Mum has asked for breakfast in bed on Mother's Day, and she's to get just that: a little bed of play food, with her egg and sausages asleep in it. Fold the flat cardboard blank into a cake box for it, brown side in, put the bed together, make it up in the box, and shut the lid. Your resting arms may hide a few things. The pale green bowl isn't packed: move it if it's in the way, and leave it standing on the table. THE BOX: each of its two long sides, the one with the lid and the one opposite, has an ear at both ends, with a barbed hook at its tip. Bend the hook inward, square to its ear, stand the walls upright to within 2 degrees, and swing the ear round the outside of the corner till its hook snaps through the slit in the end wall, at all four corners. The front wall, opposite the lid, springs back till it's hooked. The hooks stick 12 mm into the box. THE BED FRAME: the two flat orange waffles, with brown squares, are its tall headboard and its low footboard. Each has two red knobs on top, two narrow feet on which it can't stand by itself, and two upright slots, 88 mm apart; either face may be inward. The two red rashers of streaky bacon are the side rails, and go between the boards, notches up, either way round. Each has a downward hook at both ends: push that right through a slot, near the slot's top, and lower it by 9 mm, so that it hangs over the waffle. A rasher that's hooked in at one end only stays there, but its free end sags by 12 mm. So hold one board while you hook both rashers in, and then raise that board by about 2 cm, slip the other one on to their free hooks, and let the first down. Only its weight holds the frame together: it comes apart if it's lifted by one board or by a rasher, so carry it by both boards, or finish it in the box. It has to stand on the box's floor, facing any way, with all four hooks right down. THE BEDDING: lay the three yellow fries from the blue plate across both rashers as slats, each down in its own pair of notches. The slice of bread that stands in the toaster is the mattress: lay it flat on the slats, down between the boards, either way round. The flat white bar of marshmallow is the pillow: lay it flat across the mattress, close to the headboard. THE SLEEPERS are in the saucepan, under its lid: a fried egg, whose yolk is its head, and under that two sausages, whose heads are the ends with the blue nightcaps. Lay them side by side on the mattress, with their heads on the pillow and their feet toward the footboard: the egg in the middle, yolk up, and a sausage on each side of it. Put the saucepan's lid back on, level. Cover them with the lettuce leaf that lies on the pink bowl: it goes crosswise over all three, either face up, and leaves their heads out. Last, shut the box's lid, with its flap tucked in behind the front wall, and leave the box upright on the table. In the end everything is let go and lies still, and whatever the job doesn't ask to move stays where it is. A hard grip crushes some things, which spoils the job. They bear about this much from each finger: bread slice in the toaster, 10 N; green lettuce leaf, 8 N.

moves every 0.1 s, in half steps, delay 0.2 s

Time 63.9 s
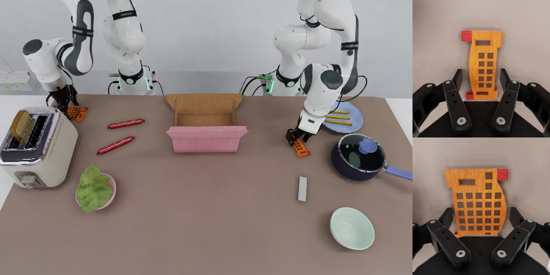C554 R354726443500600501510499599087e411589516 L600725405500600500405500469063e608591501

R498498498498500500460 L498498494500500500460
R498498498498500500460 L500496496500500500460
R500498500500500500460 L500500502500500500460
R500500500500500500460 L500500504500500500460
R500500500500500500460 L500500504500500500460
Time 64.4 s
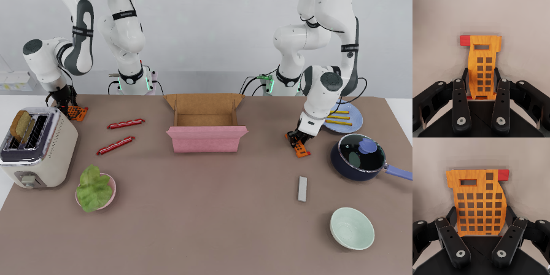C554 R354726443500600500510500599074e411589516 L599725403500600500405500469042e608591499

L500500504500500500460
L500500504
L500500504
L500500504
L500500504
R500488500500490500490 L498488506500508500490
R500476500500482500490 L496476508500518500490
R500476500500466498490 L492476512500534500490
R502478502500456498490 L490476516500546500490
R504482504500448498490 L490478518500552500490
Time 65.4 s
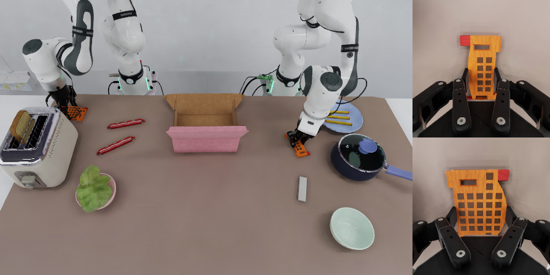C554 R353725442499600500505500600074e411589517 L599725403500600500403500474042e608591499

R506484506500446498490 L488480522500554500490
R508486504500444498490 L486482524500556500490
R510486502500444498490 L486482526500556500490
R510486502500444498490 L486482528500556500490
R510486502500444498490 L488482528500556500490
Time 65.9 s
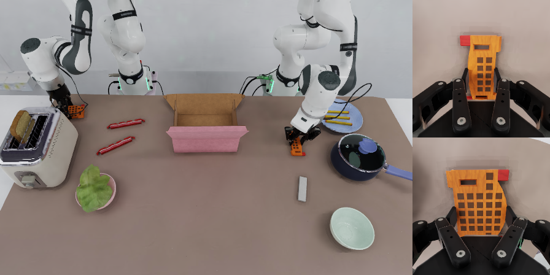C554 R352725442499600500473500596074e410589517 L597724404500600500400500507042e608591501

R510488502500444498490 L490482528498556500490
R510488502500444498490 L492482528498556502490
R510488500500444498490 L492482528498556502490
R510488500500444498490 L492482528498556502490
R510488500500444498490 L490482528498556502490
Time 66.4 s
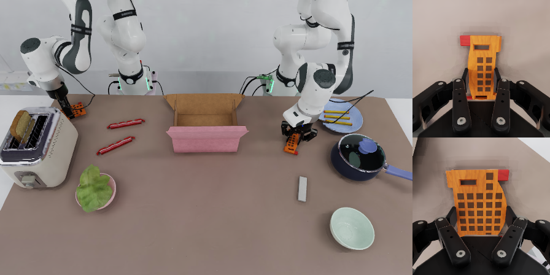C554 R352725442499600500443499582074e409589518 L595724407500600500408500540042e607591502

R508488500500444498490 L490484528500556502490
R508500500500456498490 L490484526500556502490
R508512500500470498490 L490484526500556502490
R510512500500482498490 L490484526498556502490
R510512500500488498490 L490482528498556502490
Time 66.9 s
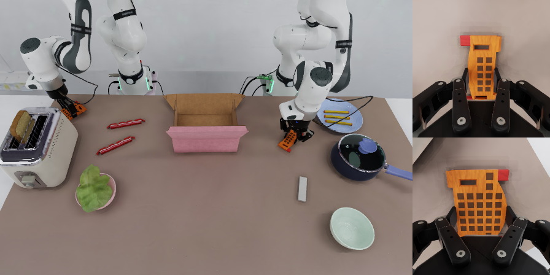C554 R352725442499600500422499563074e408589519 L593724409501600501427500569042e607590504

R510512502500492498490 L490482528498556502490
R508512502500494498490 L492482528498556502490
R508512502500494496490 L492482526498556502490
R508512502500494496490 L492482526498556502490
R508512502 L492484526498558502490
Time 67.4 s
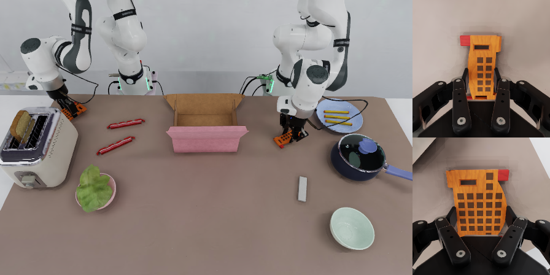C554 R352725442499600500420499560074e408589519 L591724412500600501455500589042e607590506

R506510500 L492484526498558502490
R502506500 L494490522498542502490
L498496518498526502490
L500500514498516502490
L502504510498512502490
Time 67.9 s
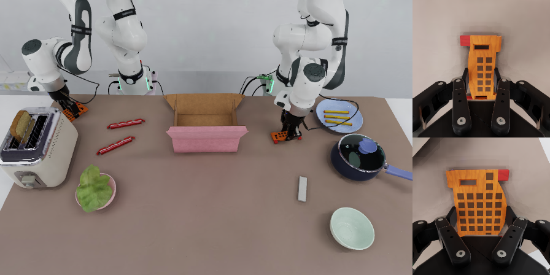C554 R353726442500600500419500559074e407589518 L589724414500600501480499598042e608590508

L502502508496510502490
L500502508498508502490
L500502508498508502490
L500502510498506502490
L500502508498506502490
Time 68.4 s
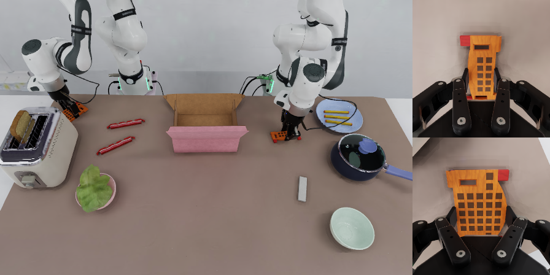C554 R353726442500600500419500559074e407589518 L589725414500600501484499599042e608590508

L500502510498506502490
L500500510
L500500510
L500500510
L500500508
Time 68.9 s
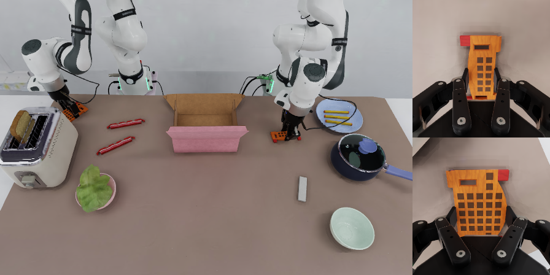C554 R353726442500600500419500559074e407589518 L589725414500600500486500599042e608590508

L500500508
L502500506
L502500504
hold
hold
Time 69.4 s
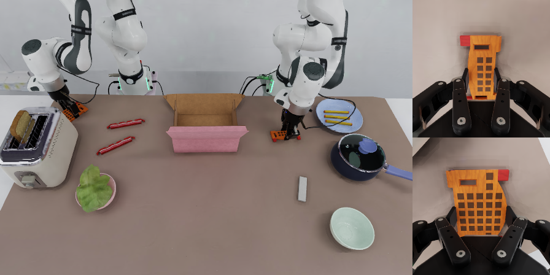C554 R353726442500600500419500559074e407589518 L589725415500600500487500599042e608590509

hold
R500500498500500500514 L502500502500500500522
R500500498500500500514 L500500500500500500522
R500500498500500500514 L500500500500500500522
R500500498500500500510 L500498498500500500515
L498494492
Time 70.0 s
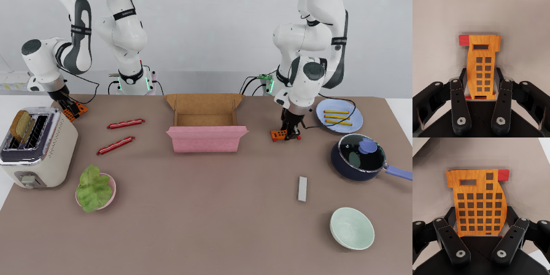C554 R353726442500600500419500559088e406589518 L589726416500600501487499599060e608590509

L498492488
L498492488
L498492490
L498492490
L498494492
L498496494
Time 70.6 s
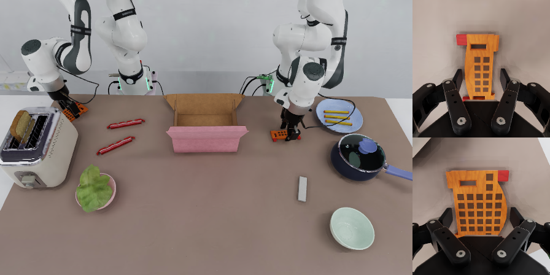C554 R353726442500600500419500559087e406589518 L589725416500600500487500599063e608590509

hold
R502472500 L500472500
R502444500 L500444502
R516420498510502496500 L500434502508490496500
R532400494516504492500 L500432504516480492500
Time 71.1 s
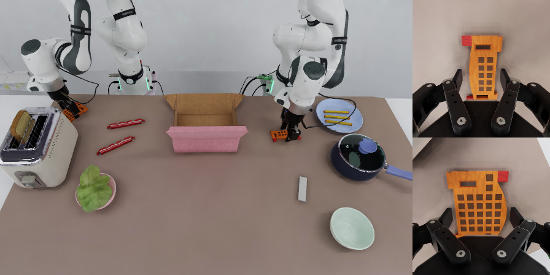C554 R352725442500600501419500559087e407589519 L589723415499600499487500599063e609590510

R538404494518504492500 L500448504518476492500
R552412488514508496500 L498466498518474490500
R564422488512508500500 L498480496520472488500
R576428488512510500500 L496488494522470486500
R582434482508512502500 L496494490522468484500
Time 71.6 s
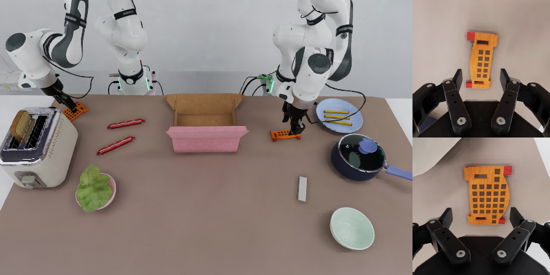C554 R358711439506599511419498559087e410589521 L589711415501600508476493597063e609590513

R584440476506514504500 L494500484522468482500
R582446474504514506500 L494504482524468482500
R580456468504516506500 L492506482524468482500
R578464464502518508500 L492508482524468482500
R576470460500518508500 L492508482524470482500
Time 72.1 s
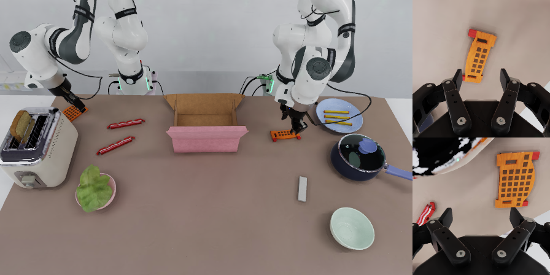C554 R374703431507599515422496562087e412589522 L587708415505598520457484589063e608590507

R574480456500520508460 L492508482524470482460
R572490454498520506460 L492508482522470482460
R568498450498520506460 L492508482522470482460
R566508444496520506464 L492510482522470482475
R566514438494522506479 L490510484522470482490
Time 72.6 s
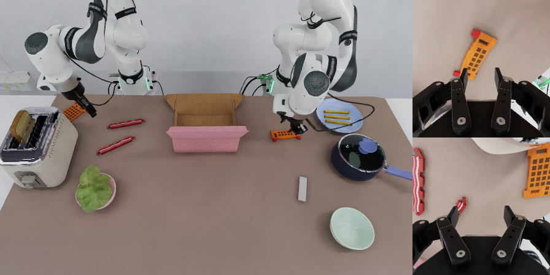C554 R389700422505599513427495569057e413589521 L586707413508594533440478577031e606592496

R566520436492522508489 L488510484524470482500
R566524438492522508500 L486512484524468482500
R566528440490522508500 L484512484524468482500
R566530442490524506500 L484512484524468482500
R560542446490526506500 L482514484524468484500
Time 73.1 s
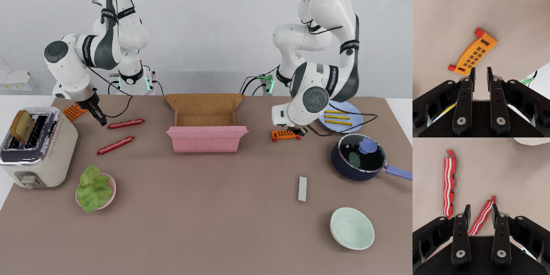C554 R403703411503600508435496576036e413589514 L585706412509589545425476562022e605595486

R554552452488526506500 L480514484524468484500
R546558458490524506500 L478514486522470486500
R530548470492520506500 L478514488518474490500
R510530484496514506500 L476514488522470488500
R494512494496510506500 L476512488526462486500
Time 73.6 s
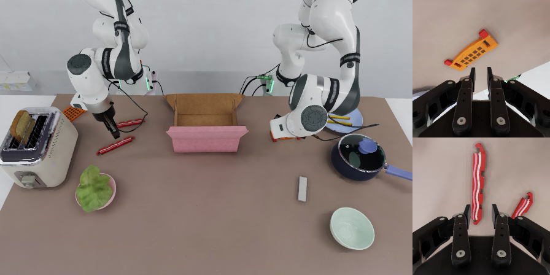C554 R415712402503600501445500583036e413589507 L583706410510583556414478547022e603599476

R486500498496506508500 L474514486530456482500
R486494498496506508500 L474518482532454480500
R486494500496506508500 L474524482534454480500
R486494500498504508500 L472528482536454480500
R486494502498502508500 L474534484536456478500
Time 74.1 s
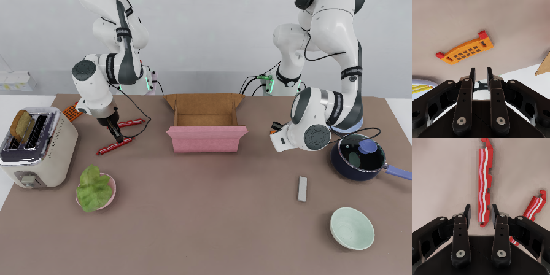C554 R416714401503600501447501585036e412589503 L581706409504573568404483523022e603606466

R488494502498502506500 L476536486536458480500
R492494504 L478532488528468484500
R494494504 L482530490524474488500
R496496506 L482526494522478490500
R496496506 L484522498520478490500
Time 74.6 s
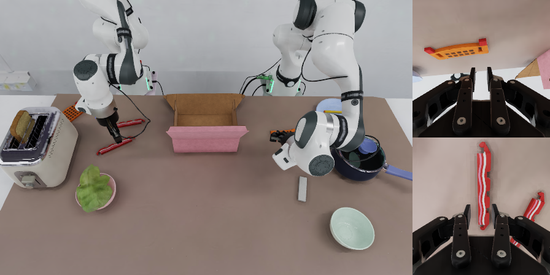C554 R415714400500600500448500586036e412589504 L578710407495561579400492500022e602615455

R498496506 L484524500520478490500
R498498506 L486524500520480490500
R498500508 L486520500516484494500
R500502506 L488516498512490496500
R500502504 L488512498510492498500
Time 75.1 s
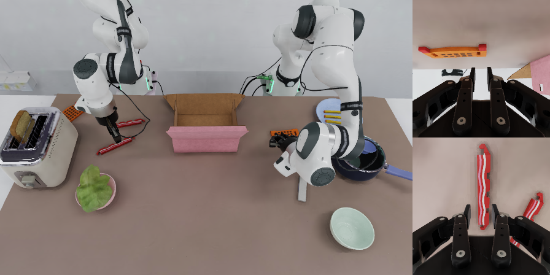C554 R415714400500600500448500586036e412589504 L578712407491555583400498491022e602619451

L488508498508494498500
L488508498508494498500
L488508500508494498500
L490510500506494498500
L494510498504496500500
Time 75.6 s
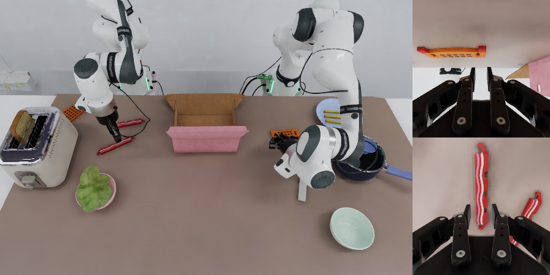C554 R415714401500600500448500586036e412589505 L577713407490553584401499489022e602621450

L496506498
hold
L500496500
L500494502
L500494502
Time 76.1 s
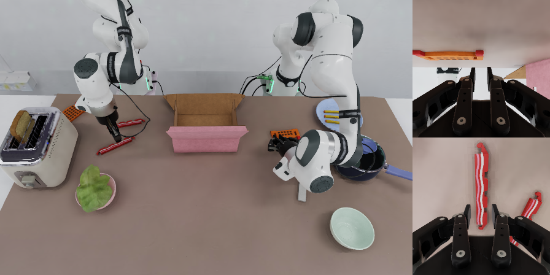C554 R415714401500600500448500586036e412589505 L576715407489551585401500487022e602623448

L500496504
L500496504
L500496504
L500496504
L500496504
L500498504
L502500504
L502500504
L502502506
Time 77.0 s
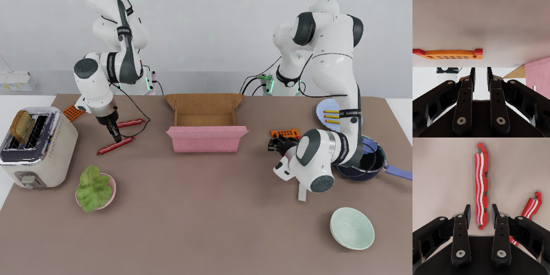C554 R415714401500600500448500586036e412589505 L576714406488552585401499487022e602623448

L502502506
L502502504
hold
hold
hold
hold
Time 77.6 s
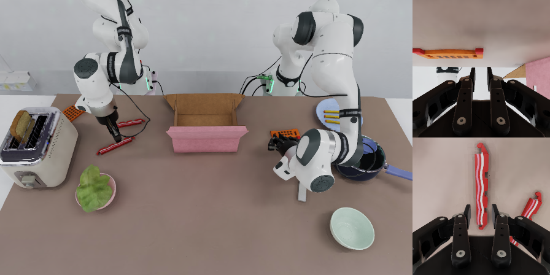C554 R415714401500600500448500586036e412589505 L576714407488551585401499487022e602623448

R500528500 L500526506
R500554500 L498548514
R500556502 L498546514
R500562502 L498544512
R500558500 L500538508
R500544498 L500528500
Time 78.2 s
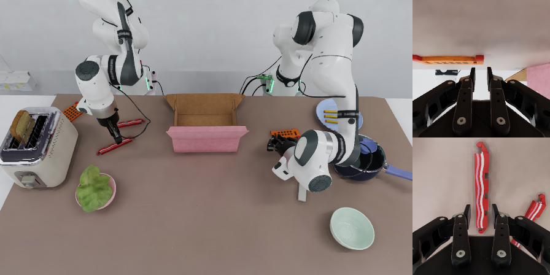C554 R415718401500600499448501585036e412589503 L576718409488551585401500486022e602623449

R500530498 L500522496
R500520500 L500516494
R498514500 L500514492
R498512500 L500512492
R498512500 L500512492
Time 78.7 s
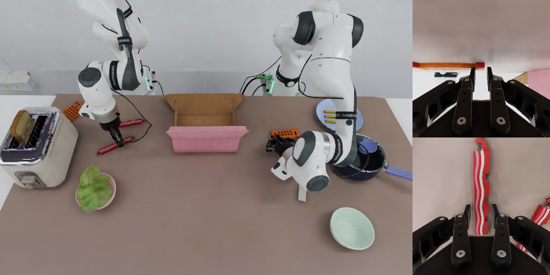C554 R415723401501600499448501585036e411590499 L576721411488551585401500486022e602623449

R498510500 L500512494
R500510500 L500510496
R500506498502500500464 L502508496502504500479
R500504498502500500464 L502506498502502500479
R500500498500500500465 L502504496500502500480
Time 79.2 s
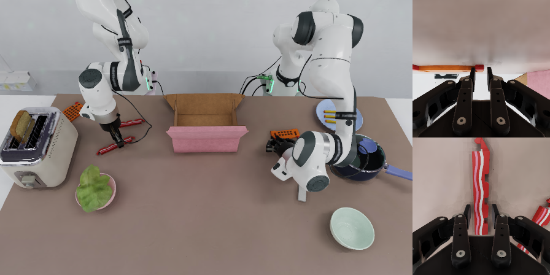C554 R415724402500600500448500586035e410590498 L576722410488552585401499486020e602623448

R500496496500500500478 L502502496500502500487
R500496496500500500478 L502502496500502500487
R500498496500500500478 L502502496500502500487
R500498496 L502502494
R500498496 L502502494
R500498496 L502502496
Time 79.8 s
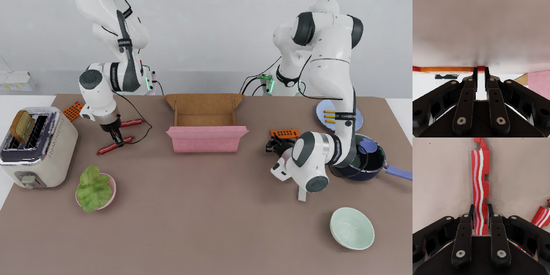C554 R415724402500600500448500586022e410590498 L576722410488551585401499487014e602623448

L502502496
R500478500 L502482496
R500460500 L502462498
R500442504 L502442500
R500428508 L504426504
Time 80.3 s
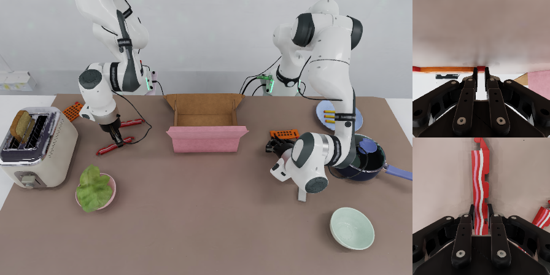C554 R415723400500600499448500586022e410590498 L575722409488552585401499487014e602623448

R500436514 L504434508
R500452518 L504446512
R502468522 L504462516
R502480522 L504470518
R504484522 L504474518
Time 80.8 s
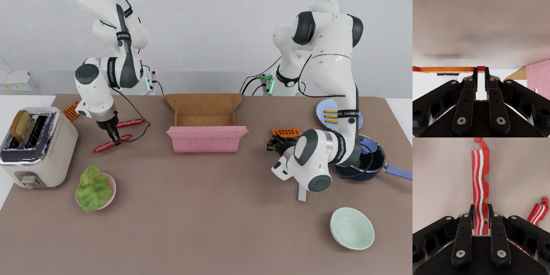C554 R414716398499600500448500586022e411590501 L575716407489552584401498488013e602622449

R504484522 L504474518
R504484520 L504476516
R504486516 L502482514
R502492514 L502490512
R502500510 L500496510
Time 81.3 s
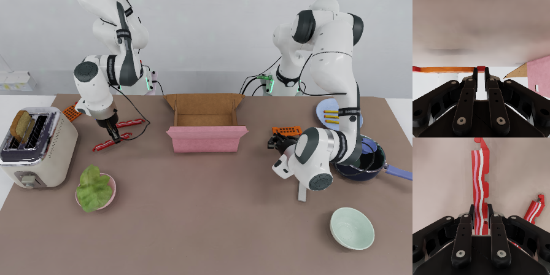C554 R414714400499600501449499586022e412589503 L576713408489552585401499488013e602621450

R500504506 L500502506
R502506502 L498506502
R502504496 L498506498
R502502494 L496506494
R502502494 L496504494
